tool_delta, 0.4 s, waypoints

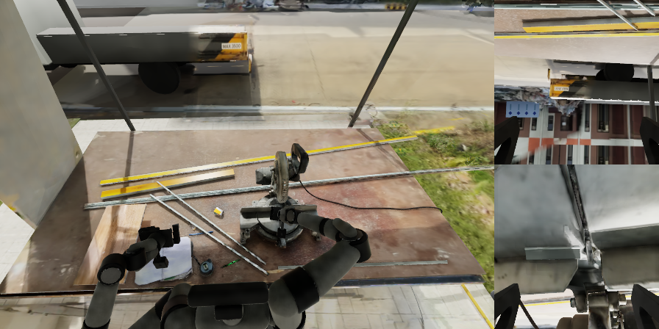R 175 1024 583, 8 86 50, -99 0 16, 79. L -321 769 385, -5 60 80, -100 3 -9, 89. Camera 1187, -1 73 68, 100 1 0

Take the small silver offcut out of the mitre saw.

R479468529498502496501
